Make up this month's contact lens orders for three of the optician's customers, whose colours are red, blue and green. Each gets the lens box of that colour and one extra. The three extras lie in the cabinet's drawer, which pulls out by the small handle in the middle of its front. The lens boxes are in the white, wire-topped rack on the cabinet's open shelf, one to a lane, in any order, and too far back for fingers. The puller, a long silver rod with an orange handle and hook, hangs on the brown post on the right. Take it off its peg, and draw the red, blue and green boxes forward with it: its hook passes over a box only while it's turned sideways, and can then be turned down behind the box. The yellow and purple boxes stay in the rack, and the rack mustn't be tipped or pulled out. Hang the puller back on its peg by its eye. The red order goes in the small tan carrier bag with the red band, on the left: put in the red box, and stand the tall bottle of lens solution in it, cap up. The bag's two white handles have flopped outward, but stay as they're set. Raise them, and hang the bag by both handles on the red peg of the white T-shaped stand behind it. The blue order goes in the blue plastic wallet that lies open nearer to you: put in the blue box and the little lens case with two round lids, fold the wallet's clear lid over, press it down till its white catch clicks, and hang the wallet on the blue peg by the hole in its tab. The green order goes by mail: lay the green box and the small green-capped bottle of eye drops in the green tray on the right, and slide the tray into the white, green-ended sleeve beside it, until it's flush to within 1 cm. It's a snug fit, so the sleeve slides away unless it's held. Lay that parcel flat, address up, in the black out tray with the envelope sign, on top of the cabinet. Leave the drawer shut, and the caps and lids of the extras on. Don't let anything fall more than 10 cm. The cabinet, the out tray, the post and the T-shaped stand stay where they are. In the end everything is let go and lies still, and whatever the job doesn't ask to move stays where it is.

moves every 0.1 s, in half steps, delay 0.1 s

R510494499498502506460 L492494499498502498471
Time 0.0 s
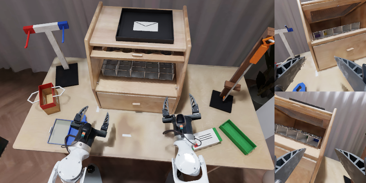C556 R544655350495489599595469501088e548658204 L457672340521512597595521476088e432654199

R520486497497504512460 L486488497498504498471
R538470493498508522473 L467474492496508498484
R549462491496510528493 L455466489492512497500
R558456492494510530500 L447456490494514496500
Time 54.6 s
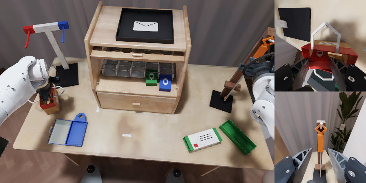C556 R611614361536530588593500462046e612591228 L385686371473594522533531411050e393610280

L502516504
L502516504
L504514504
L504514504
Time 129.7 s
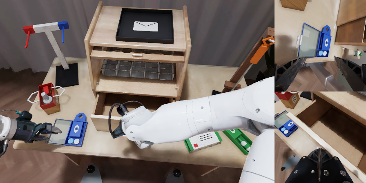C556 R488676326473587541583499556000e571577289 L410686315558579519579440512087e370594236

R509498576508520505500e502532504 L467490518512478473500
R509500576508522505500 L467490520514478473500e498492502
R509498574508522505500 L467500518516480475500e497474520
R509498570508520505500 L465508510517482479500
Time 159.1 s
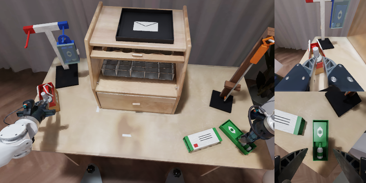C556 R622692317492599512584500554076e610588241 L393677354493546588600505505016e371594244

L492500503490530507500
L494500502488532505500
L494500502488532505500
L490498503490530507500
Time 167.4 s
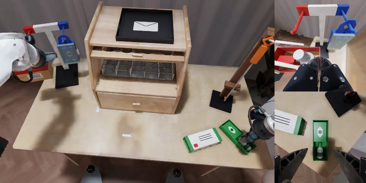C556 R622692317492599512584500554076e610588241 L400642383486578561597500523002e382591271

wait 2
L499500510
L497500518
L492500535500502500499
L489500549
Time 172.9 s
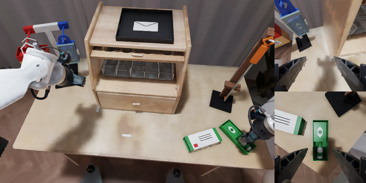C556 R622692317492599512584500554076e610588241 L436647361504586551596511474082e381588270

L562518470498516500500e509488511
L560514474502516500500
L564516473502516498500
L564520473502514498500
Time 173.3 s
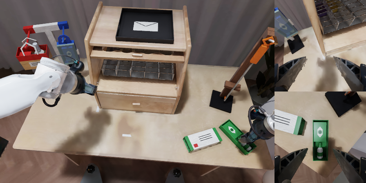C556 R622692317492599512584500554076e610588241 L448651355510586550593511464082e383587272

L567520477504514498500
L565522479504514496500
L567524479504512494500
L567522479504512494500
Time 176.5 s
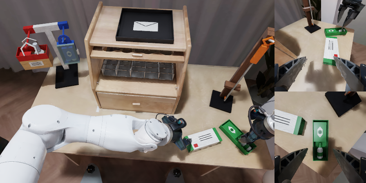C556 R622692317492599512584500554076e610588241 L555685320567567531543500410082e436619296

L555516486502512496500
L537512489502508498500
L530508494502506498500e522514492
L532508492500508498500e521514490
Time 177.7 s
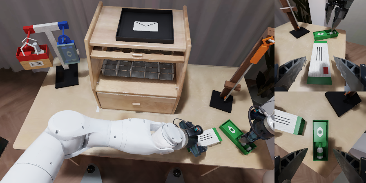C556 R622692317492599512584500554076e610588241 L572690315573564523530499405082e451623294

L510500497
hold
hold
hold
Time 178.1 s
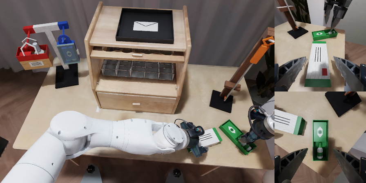C556 R622692317492599512584500554076e610588241 L573691314573564522529499404082e452623293

hold
L500516504
L499532508
L498528504
L500522500
L502522498
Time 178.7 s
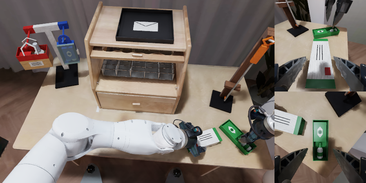C556 R622692317492599512584500554076e610588241 L573695316573564522529500404082e453624292

L500524498
L500518498
L502516498
L502512498
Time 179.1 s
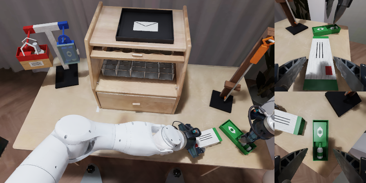C556 R622692317492599512584500554076e610588241 L573699316573564522529500404082e454626291

L502512498
L502514498
L502514496
L502508498500500500474
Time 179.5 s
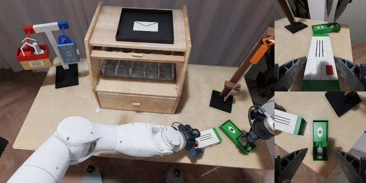C556 R622692317492599512584500554076e610588241 L573702316573564522529500404082e455626291

L502502496500500500473
L502500496500500500485
L500500498500500500490
L500500498500500500490
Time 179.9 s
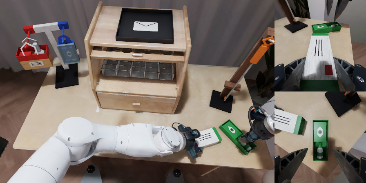C556 R622692317492599512584500554076e610588241 L573702316573564522529500404066e455627290

L500500498500500500490
L500502498
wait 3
R500510500
R500520500
R502536498
R502544496
R503532492
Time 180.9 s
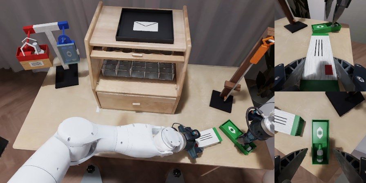C556 R622696317491599513584500554076e610589243 L573702315573564522529500404066e455627290

R504526494
R502526500
R502524498
R502518496
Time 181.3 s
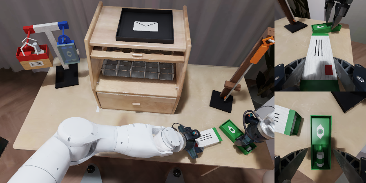C556 R622702317492599513584500554076e609590246 L573702315573564522529500404066e455627290

R502516498
R502508500498500498473
R502502500498500498473
R502500500500500500486
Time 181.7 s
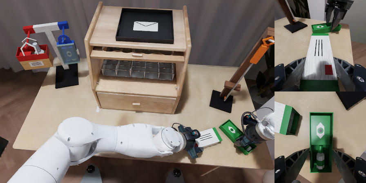C556 R622704317492599512584500554062e608591248 L573702315573564522529500404066e455627290

R502500500500500500490
R502500500500500500490
R500500498500500500490
R500494498
R500488500
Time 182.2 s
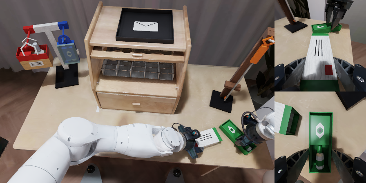C556 R622704316492599512584500554060e608590248 L573702315573564522529500404066e455627290

R498486502
R498484502
R498490500
R498496502
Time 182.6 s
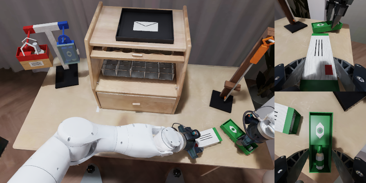C556 R623702316492599512584500554060e609590247 L573702315573564522529500404066e455627290

hold
hold
R498500500502494500490
R498500500502488502490
R498500500502478504490
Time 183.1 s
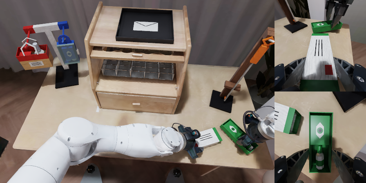C556 R622702316492599512583500556060e609590246 L573702315573564522529500404066e455627290

R504498504504470502490
R504498504506466502490
R504496504506466504490
R507494508504466502490
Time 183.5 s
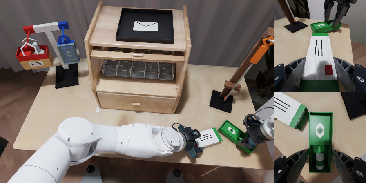C556 R622701317486598513567500574060e609590247 L573702315573564522529500404066e455627290

R509492511502466500490
R509486513502466500490
R513484517502466498490
R513482521500466498490
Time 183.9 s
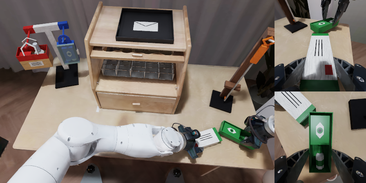C556 R623699319482598511546498589060e607590251 L573702315573564522529500404066e455627290

R512482523500464498490
R512488521500466496490e488512529
R510494521500466496490e486514527
R500502524502466498490
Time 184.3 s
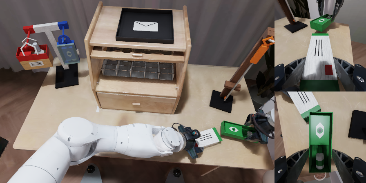C556 R625696323482598505520498598060e604591257 L573702315573564522529500404066e455627290

R499508520500466496490
R497516516500466496490
R497520516500470496490
R499516508498480496490
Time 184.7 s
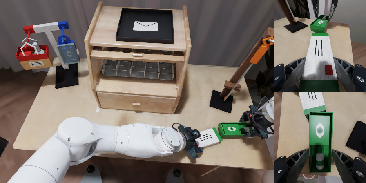C556 R624698328483599501494498600060e600594264 L573702315573564522529500404066e455627290

R498512506498484496490
R498512506500484498490
R497514508500484498490
R498512506500484498490
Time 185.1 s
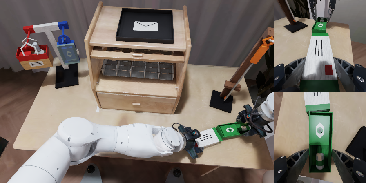C556 R623701329485599498481499598060e597596268 L573702315573564522529500404066e455627290

R498508504500490498490
R500506504500492498490
R498508506500488500490
R498506504500492500490
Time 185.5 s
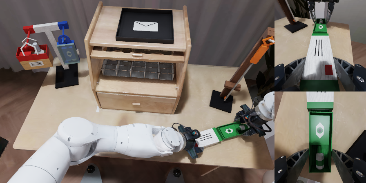C556 R623702330486599497472499596060e595598270 L573702315573564522529500404066e455627290

hold
hold
hold
R496500498
R494500498
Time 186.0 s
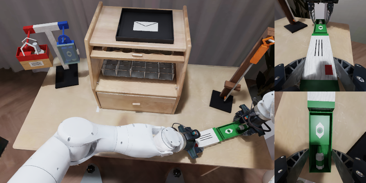C556 R623703330486599497470499596060e595599271 L573702315573564522529500404066e455627290

R486500497498500500490
R482500495
R477500494
R477500494
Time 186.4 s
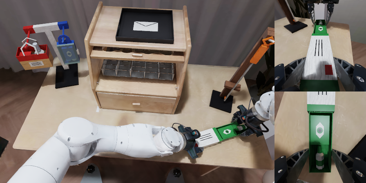C556 R620703330487599496471500596060e596597270 L573702315573564522529500404066e455627290

R463500491
R455500489
R445500488
R449500488
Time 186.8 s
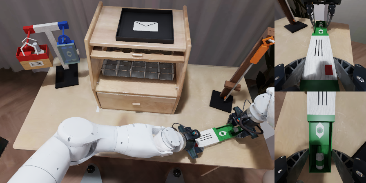C556 R614703327487599496471500596060e599593267 L573702315573564522529500404066e455627290

R461498491
R469498492
R474500494
R476500494
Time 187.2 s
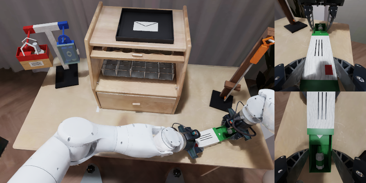C556 R606703326487599496471500596060e601590264 L573702315573564522529500404066e455627290

R480500495e509502485
R484500495e507504487
R484500497
R486500497
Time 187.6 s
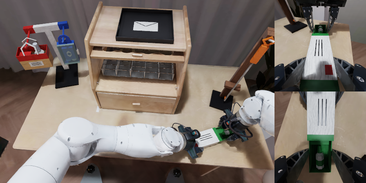C556 R603704324487599496471500596060e602590262 L573702315573564522529500404066e455627290

R486500495
R484500495
R488500497500500500514
R496500498500500500511
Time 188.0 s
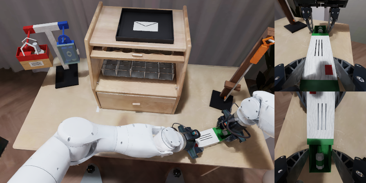C556 R601704324487599496471500596062e602590261 L573702315573564522529500404066e455627290

R498500500500500500507
hold
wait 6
R510498503
R518498505
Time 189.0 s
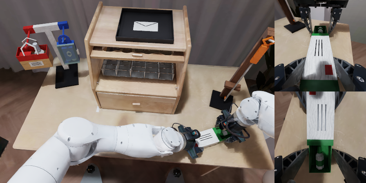C556 R601703324487599496471500596071e602590261 L573702315573564522529500404066e455627290

R541500509
R557500514
R567498517
R568498519
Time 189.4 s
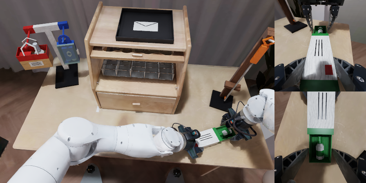C556 R609703326486599496470500596071e601592264 L573702315573564522529500404066e455627290

R551500514
R537500507
R518500503500502498472
R508500501500500500472
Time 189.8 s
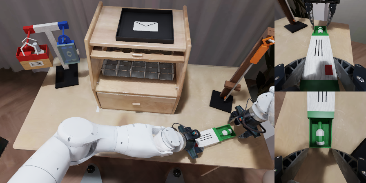C556 R618703329487599496471500596064e598595268 L573702315573564522529500404066e455627290

R500500500500500500485
hold
hold
hold
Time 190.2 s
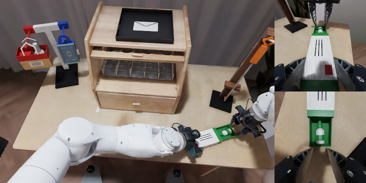C556 R618703329487599496471500596043e598595268 L573702315573564522529500404066e455627290

hold
R494500496
R486500495
R465500490
R451500487
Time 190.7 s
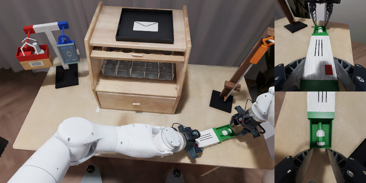C556 R616703328488599496472500596043e599594266 L573702315573564522529500404066e455627290

R439500486
R443500488
R459500491e511500481
R467500490e509504483
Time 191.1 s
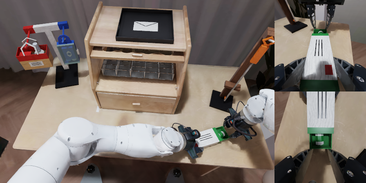C556 R607703325488599496472500596043e602591262 L573702315573564522529500404066e455627290

R467500492
R468500494
R476498496
R480498495
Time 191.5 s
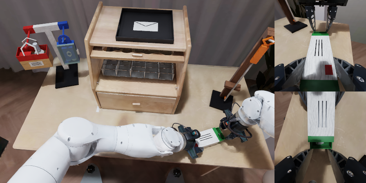C556 R602703324488599496472500596043e603591260 L573702315573564522529500404066e455627290

R482500497
R480500497
R484500497
R488500497
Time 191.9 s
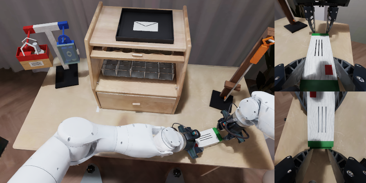C556 R599703323488599496472500596043e603591259 L573702315573564522529500404066e455627290

R490500499
R492500499
R494500500
R494500500
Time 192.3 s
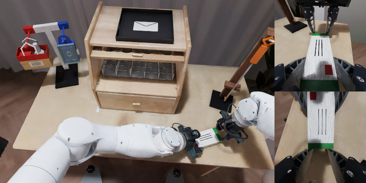C556 R598703323487599496472500596043e604590259 L573702315573564522529500404066e455627290

R496500500
R496500500
R496500500
R496500500
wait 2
R510492503 L500498500
R523486508
R543474513 L502492500
R557464516 L502484500
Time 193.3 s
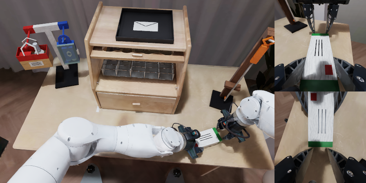C556 R600701323486599496471500596043e604590259 L573702315573564522529500404066e455627291

R559456518 L500460504
R559454518 L499434510
R555454518 L493418517
R555454518 L485420517
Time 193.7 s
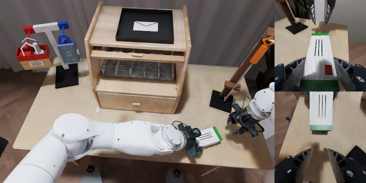C556 R610693326486599496471500596043e603589259 L571696315572566521529500404066e452624293

R543466513 L479422519
R533476510 L479420519e455482513
R518488503 L477420520e457482509
R510494501 L477418520
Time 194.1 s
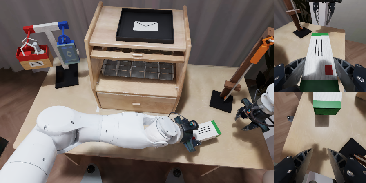C556 R616687329487599496471500596043e603588261 L565684317572566521528500404066e443619296

R508498499 L477418520
R508500499 L477420522
R508500497 L477420522502502496490
R506500498 L477420520
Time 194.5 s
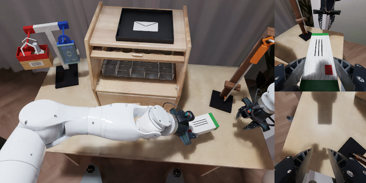C556 R617686329487599496471500596043e603588261 L558671320572566521528499404066e435614298

R506500498 L477418520504500494490e464482501
L477420518504500494490e466486498
L477420518
L477418520
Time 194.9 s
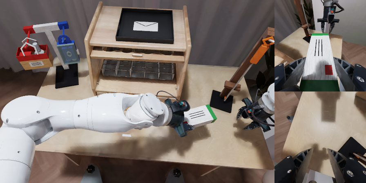C556 R617686329487599496471500596043e603588261 L552658323572566520528499404066e428609298

L477418522502498496490
L477420522
L477420522504496496490
L475420522506494496490
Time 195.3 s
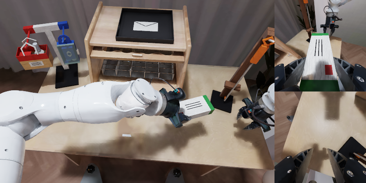C556 R617686329487599496471500596043e603588261 L546646326572566521529499404066e422603298

L478418524506494496490
L478418524504494496490
L478418526504492494490e478450498
L476420526506492494490e476444496
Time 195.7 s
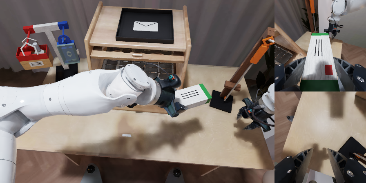C556 R618686329487599496471500596043e603588261 L540633330571566524533499406066e418597298

L474422526506492498490
L476426524504490498490
L478420528506490496490
L476422528506490496490e483448489
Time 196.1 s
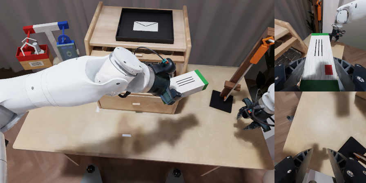C556 R618686329487599496471500596043e603588261 L534620334570565529539500408066e414589297

L476428534506486496490e485444489
L475436540506484498490
L479444542504482496490
L479444546504480496490
